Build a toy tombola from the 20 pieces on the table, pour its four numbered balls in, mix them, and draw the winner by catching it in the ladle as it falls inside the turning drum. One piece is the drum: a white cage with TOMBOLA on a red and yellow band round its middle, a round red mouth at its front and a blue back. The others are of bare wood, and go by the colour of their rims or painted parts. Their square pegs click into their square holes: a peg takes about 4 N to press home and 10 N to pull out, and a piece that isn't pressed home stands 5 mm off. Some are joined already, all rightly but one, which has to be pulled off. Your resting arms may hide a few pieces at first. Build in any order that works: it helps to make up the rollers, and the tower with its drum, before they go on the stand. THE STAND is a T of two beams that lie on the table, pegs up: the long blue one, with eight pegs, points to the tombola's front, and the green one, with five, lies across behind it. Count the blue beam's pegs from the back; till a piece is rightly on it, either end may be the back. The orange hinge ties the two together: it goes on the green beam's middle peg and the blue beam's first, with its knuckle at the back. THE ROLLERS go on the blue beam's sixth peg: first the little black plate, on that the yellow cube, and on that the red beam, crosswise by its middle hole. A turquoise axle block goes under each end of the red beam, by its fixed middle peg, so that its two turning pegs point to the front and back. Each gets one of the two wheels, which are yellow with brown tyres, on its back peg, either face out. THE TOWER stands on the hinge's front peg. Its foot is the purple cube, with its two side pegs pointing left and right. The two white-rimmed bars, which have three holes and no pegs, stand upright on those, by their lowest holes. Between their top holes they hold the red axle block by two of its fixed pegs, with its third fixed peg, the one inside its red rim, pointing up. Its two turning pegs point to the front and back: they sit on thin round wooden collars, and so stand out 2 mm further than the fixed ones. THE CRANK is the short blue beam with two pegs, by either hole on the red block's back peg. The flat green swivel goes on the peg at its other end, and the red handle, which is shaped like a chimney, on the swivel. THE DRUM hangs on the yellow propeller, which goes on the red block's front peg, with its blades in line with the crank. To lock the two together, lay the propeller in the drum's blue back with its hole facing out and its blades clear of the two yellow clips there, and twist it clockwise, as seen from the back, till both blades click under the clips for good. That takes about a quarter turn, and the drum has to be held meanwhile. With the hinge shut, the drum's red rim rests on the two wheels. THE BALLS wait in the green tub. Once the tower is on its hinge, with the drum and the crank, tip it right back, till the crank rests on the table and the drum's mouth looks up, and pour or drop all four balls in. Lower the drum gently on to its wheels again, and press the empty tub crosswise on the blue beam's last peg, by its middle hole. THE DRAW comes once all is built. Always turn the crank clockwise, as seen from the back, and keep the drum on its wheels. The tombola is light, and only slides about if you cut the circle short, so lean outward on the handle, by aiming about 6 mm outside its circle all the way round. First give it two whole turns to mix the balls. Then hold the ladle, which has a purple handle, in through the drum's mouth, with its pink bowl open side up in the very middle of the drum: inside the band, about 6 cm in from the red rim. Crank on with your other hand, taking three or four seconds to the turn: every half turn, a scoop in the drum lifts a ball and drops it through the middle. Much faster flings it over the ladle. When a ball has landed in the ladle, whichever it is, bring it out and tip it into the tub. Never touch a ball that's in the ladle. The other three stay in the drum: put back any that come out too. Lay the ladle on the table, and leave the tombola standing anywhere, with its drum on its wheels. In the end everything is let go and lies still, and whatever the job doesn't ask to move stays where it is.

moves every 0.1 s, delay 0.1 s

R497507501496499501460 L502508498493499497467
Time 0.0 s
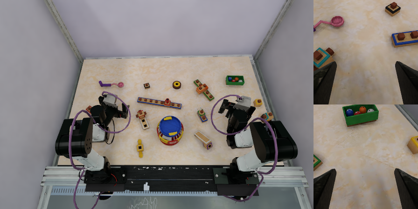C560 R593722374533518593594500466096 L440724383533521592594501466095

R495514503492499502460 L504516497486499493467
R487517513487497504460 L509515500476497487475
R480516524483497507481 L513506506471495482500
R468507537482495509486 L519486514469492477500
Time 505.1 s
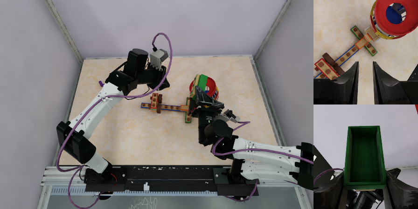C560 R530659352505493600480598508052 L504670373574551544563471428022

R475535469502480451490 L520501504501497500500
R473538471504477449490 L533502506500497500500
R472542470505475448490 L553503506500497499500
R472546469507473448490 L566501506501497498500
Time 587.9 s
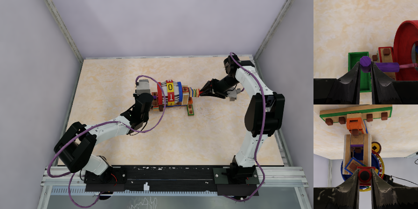C560 R547707381449586502493499400017 L475705382498531595600498503016

R501501498 L486493502502494500490
R501501498 L487494502502494500490
R501501498 L487494502502494500490
R501501498 L487495502502494500490
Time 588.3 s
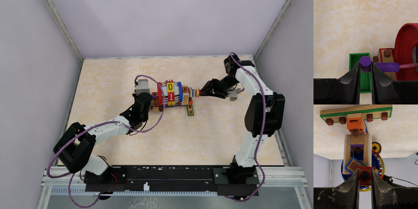C560 R547707381450586503493499400017 L475704383498530595600498503016

R501501498 L488495502502494501490
R500501498 L490497501501495501490
R500502498 L493499500501497501490
R500501498 L496500500
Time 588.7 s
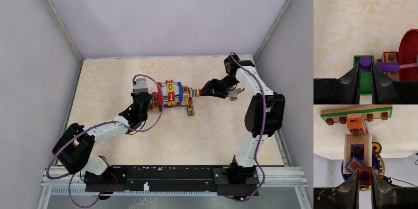C560 R547706381450586503493499400017 L472703383494529596600498507016

R500501498
R500501498
R500501499 L501502499
L501502500
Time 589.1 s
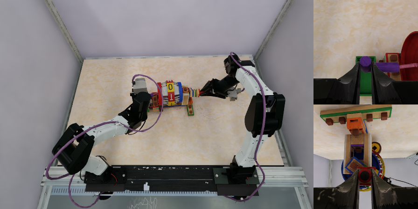C560 R547706381450587502493499400017 L471703383493528596600498508016

hold
hold
hold
hold
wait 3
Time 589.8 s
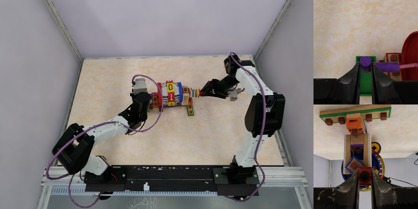C560 R548706380450587502493499400017 L471703383493528596600498508016

hold
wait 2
L497515491489497500490
L493528481479493499490
L492534472467488494490
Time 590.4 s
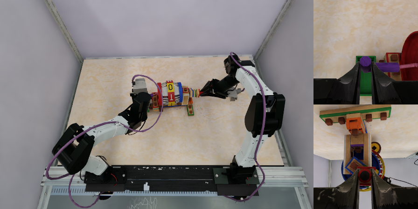C560 R548706380450587502493499400017 L471705382492531595600499509016

L494530466461483488490
L500527462454481483490
L503526457448480479490
L511522460446484473490
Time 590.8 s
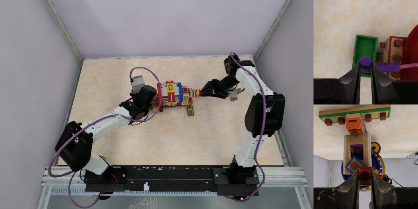C560 R548706380450587502494498400017 L472709378487559580597491522015

L517518462446488467490
L518515465448492465490
L519511468449496464490
L518508470452499465490
